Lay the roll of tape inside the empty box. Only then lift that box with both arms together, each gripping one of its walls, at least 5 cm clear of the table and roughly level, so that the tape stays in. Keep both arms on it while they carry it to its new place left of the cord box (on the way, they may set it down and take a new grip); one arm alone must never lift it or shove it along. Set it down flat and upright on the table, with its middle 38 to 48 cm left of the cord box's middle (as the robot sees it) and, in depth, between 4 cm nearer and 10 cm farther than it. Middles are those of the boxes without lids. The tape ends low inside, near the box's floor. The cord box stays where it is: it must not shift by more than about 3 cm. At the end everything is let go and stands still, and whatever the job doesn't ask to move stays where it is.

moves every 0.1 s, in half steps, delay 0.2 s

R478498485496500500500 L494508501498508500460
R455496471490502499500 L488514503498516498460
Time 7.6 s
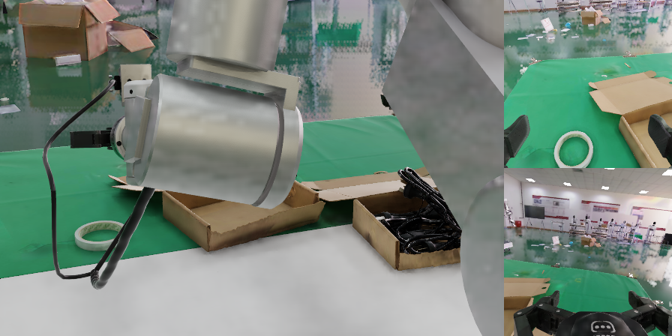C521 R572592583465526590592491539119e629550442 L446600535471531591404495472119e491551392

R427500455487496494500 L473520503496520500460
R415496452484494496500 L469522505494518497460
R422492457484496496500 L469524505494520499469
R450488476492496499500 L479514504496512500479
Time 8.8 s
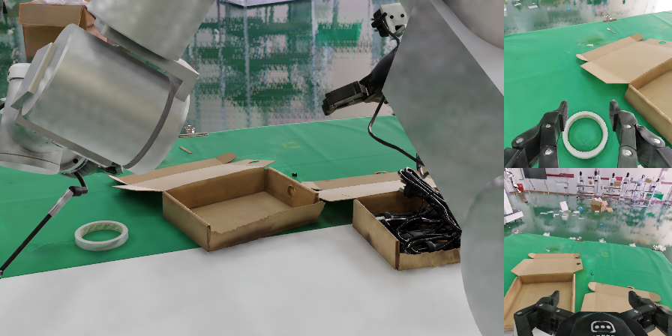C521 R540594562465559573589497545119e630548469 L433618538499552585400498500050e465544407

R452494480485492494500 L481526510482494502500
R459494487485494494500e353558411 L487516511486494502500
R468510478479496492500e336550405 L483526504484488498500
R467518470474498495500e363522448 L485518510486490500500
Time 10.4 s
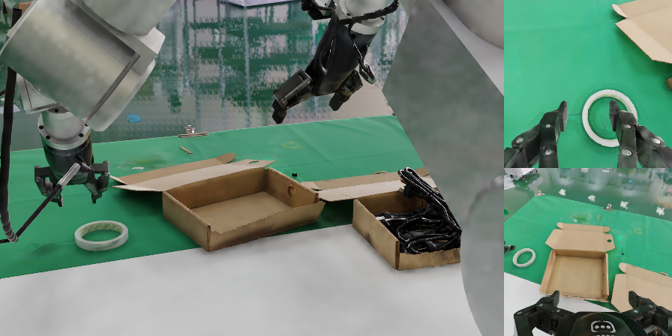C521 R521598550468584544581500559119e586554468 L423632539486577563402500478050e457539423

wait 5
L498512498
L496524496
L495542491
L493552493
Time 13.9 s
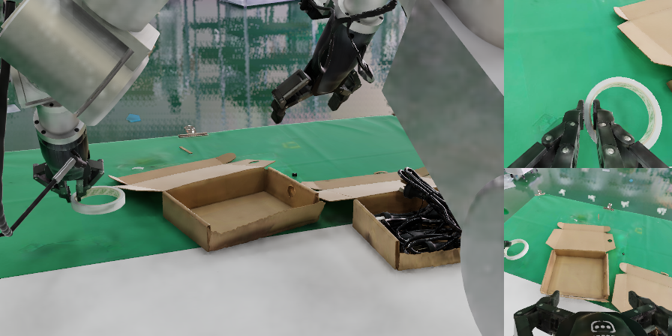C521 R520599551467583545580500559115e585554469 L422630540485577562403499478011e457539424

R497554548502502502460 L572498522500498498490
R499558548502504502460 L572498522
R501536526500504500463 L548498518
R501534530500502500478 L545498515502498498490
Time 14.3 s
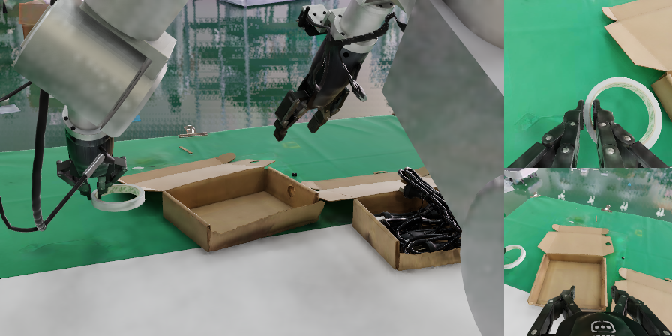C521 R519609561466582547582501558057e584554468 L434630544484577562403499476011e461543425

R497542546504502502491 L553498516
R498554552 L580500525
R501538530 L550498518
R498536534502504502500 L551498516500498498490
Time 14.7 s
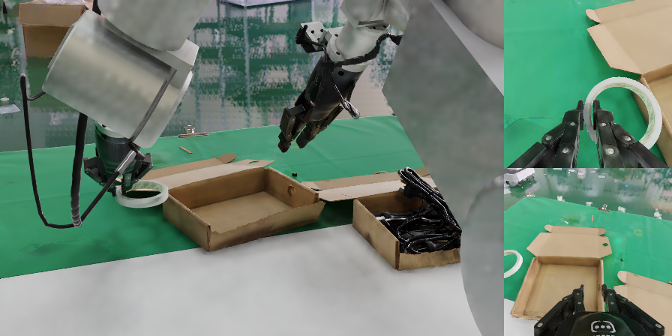C521 R518617568466581548582500557035e582553470 L444630547483577562403499475011e468547426

R495544546 L558498519
R498554550502504500500 L584498526500498498490
R497540540 L576498525
R499532528502502502500 L580500525500498498490
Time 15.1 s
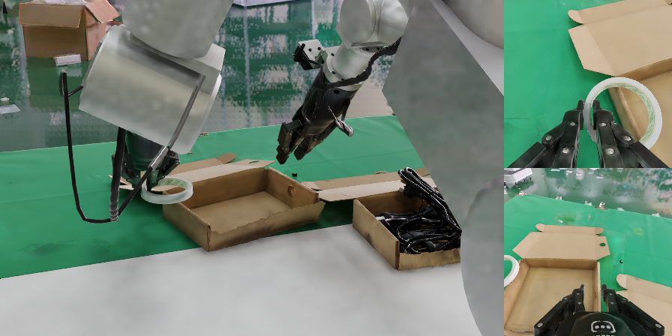C521 R518625577466579550583500555035e580551473 L455629550482577561404499473011e476550429

R499526526 L576498523
R500518514 L580498525500498498490
R499504506 L578498525
L578500523500498498490
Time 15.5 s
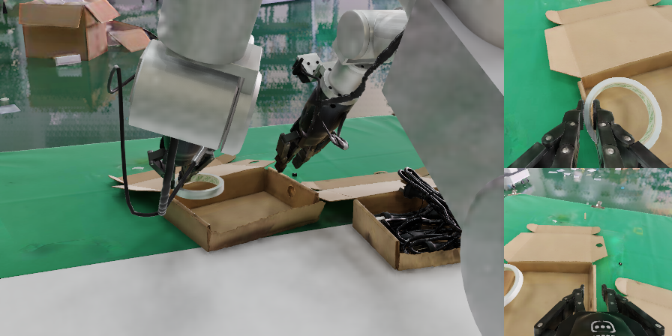C521 R517630582466579551584501555035e578549477 L469629555481577561404499471011e486553434

L562526519
L555550516e524498523
L532542506e500496514
L514544502
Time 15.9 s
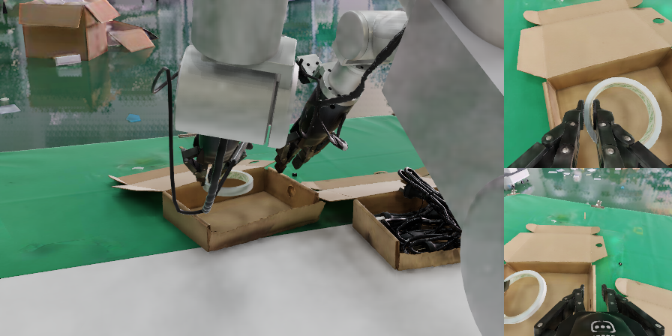C521 R517630582466579551584501555035e578549477 L481633559480577561405500469011e495554438

L502554504
L502564496
L502554496
L502528500500500500532e493496511
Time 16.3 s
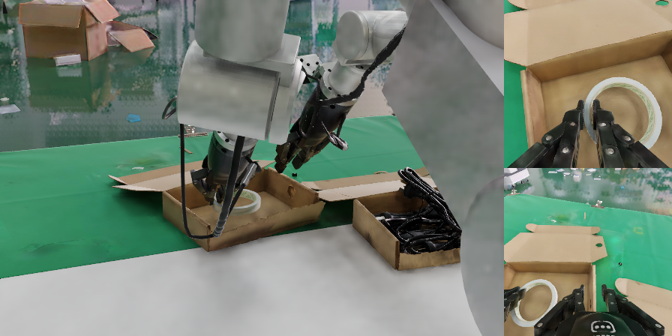C521 R517630582466579551584501555035e578549477 L483643559480577561405500470011e495553440

L502512500500500500532e489496507
L502500502500502502526
L500500500500500500509
hold
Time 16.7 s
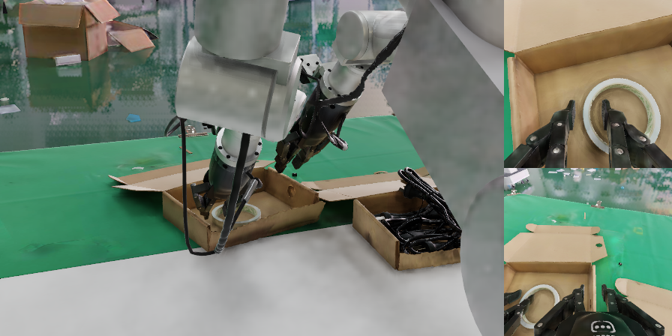C521 R517630582466579551584501555035e578549477 L483647559480577561405500470040e495553442

hold
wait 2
L502482498
L502464496
L503442494
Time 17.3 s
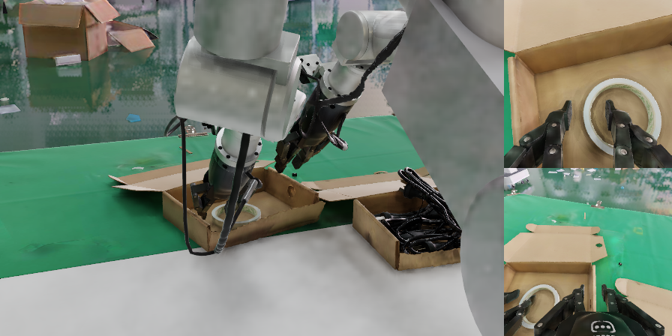C521 R517630582466579551584501555035e578549477 L483646559480577561405500469041e494553441

L501432492
L501444494502498500500
L479462486504488500500
L461478473504480502500e490504481
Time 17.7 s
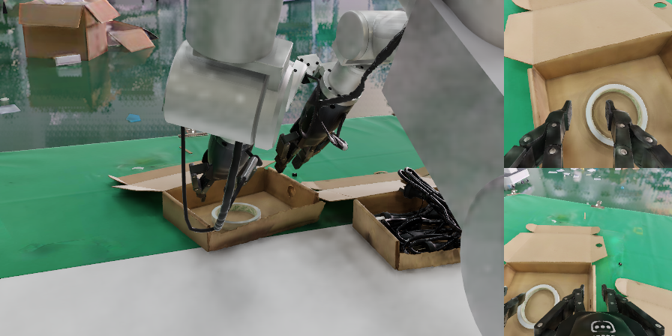C521 R517630582466579551584501555035e578549477 L483634558480577561405500469041e492554437

L465486474502482502500e487502486
L472494481502486502500
L476498485502486500500
L478502483502488500500
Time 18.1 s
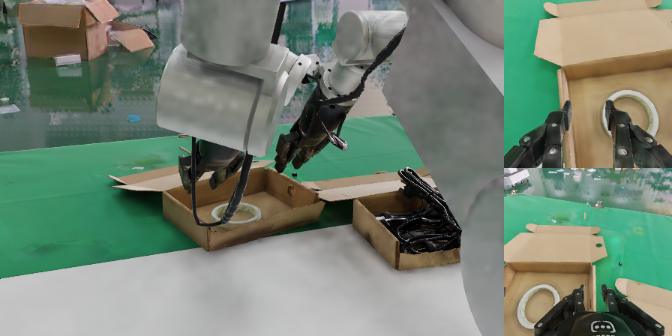C521 R517630582466579551584501555035e578549477 L475631553471575560410500457041e491554435

L483500488502492500500
L487502488500492500500e490498497
L491500493e486498502
L490496497502498502500
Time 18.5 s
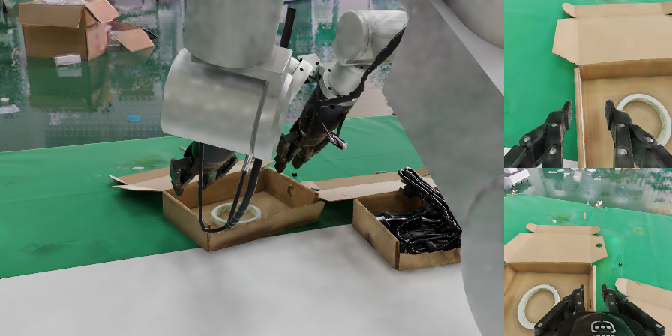C521 R517630582466579551584501555035e578549477 L471631550467574558414501450041e492555433

L489498495502496502500
L489500493500494502500
L489502493500494500500
L493502495e488498501
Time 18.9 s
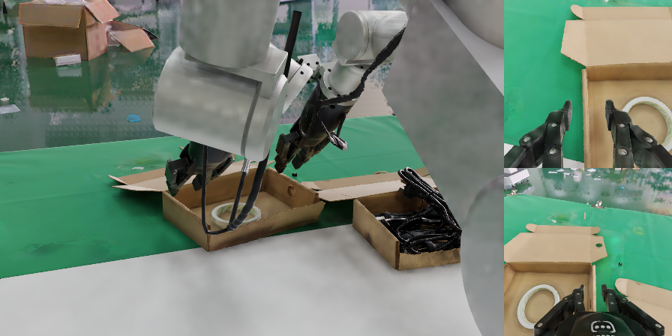C521 R517630582466579551584501555035e578549477 L469630549464573558415500447041e490554433

L496502496e488498501
hold
hold
hold
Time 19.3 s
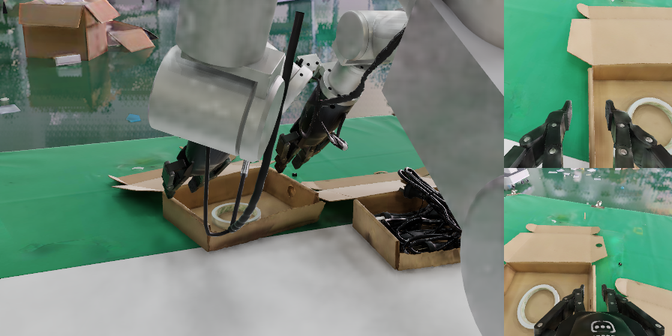C521 R517630582466579551584501555035e578549478 L468631549463574557416500446041e490554433

hold
R498516504 L497514506
R497532508 L497530510
R499542506 L497540508
R500538504 L499536506
R498532504 L499530506
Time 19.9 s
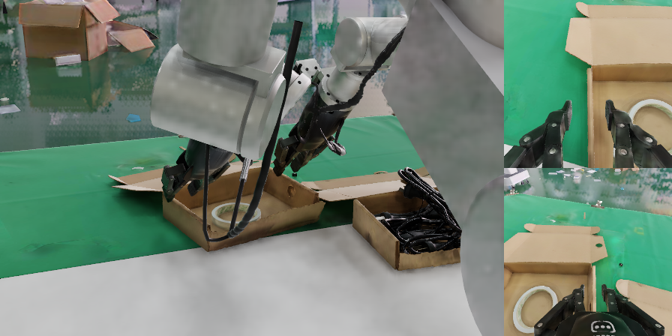C521 R517635584466578552584501555035e577548479 L467635550463573557416500446041e490554435

R500526502 L499522506
R500520500 L500518504
R500518500 L500516504e490494515
R500518502 L500516504e490494515
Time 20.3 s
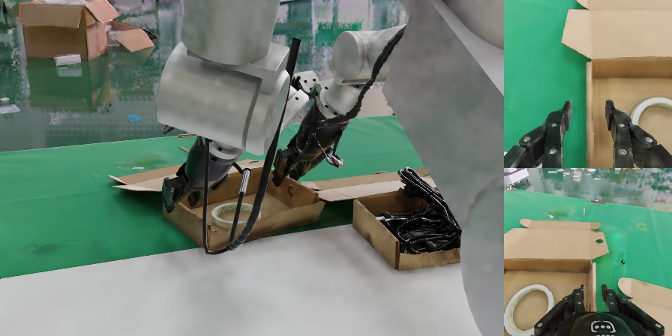C521 R516639585466578552584501555035e576546482 L467640551463573557416500446041e491553437

R502518502 L498516504
R502518502 L498516504
R502514500 L502512502
R502508498 L502504502
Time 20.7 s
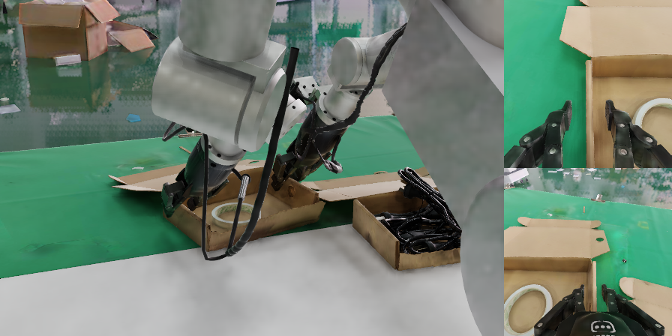C521 R516642585466578552584501555035e576545484 L467643552463573557416500446041e490553439

R502504498
R502502498
R502502498
R502504498
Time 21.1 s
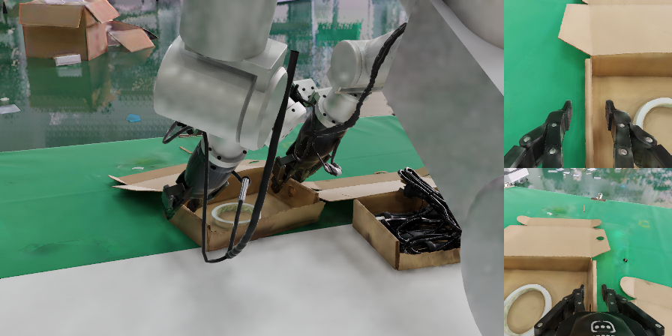C521 R516642586466579552584501555035e575544485 L467643552463573557416500446041e491553439

R502504498
R502504498
R502502498
R502502498
R502502498
R502504496
R502504496
R502504498
R502502498
R502502498
R502502498500500500465 L500500500500498500460
R502504498500498500465 L500500500500498500460
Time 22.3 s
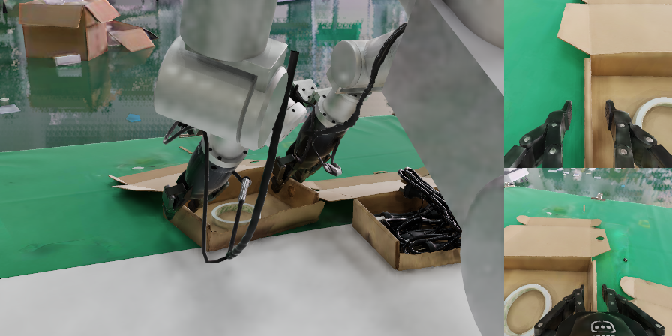C521 R516642586466579552584501555035e575544485 L467643552463573557416500446041e491553439

R502504498500500500476 L498500498500498500470
R502504496500500498488 L498502498500500500489
R502504496500498498488 L498502498500500500490
R502504496500498498488 L498502498500500500490
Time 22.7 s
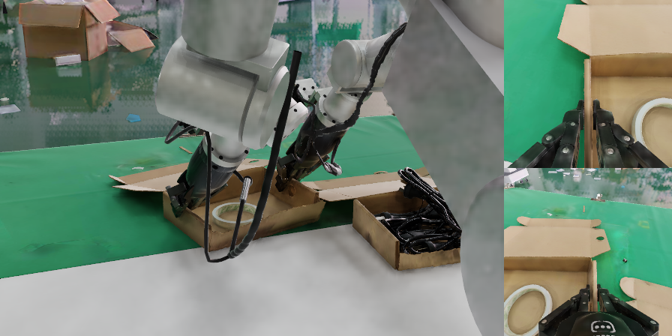C521 R516642586466578552584501554013e575544485 L467643553463573557416500445011e491553439

R502482496 L498478498
R502458496 L498456496
R500430502 L496426502
R500416502 L496414502
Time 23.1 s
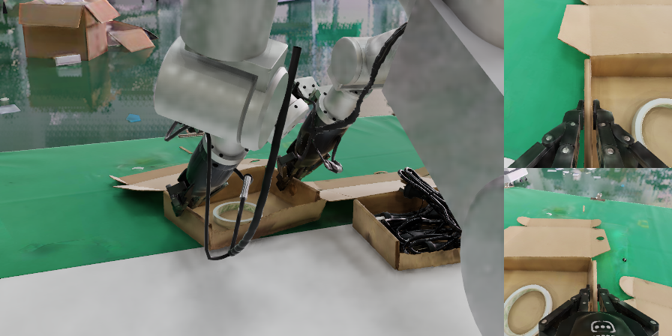C521 R516639585466579551584501554013e576545483 L467639552463574557416500446011e490553438

R500424502 L496420504
R500438502 L496434504
R500468500 L496466500
R500488502 L496484502
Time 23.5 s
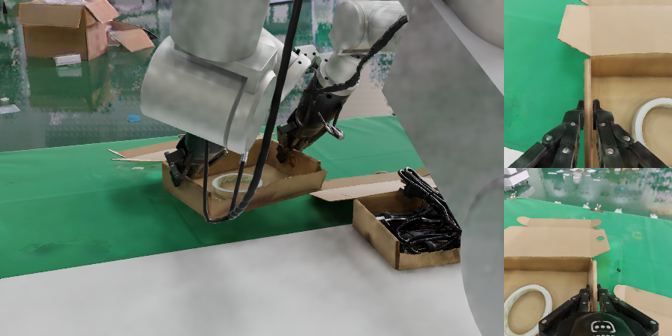C521 R516624585466579551584501554013e577547480 L467625552463574557416500446011e487553437

hold
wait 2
R495502475 L488500479
R487502454500502498490 L481500458500502500490
R481506433 L473502441
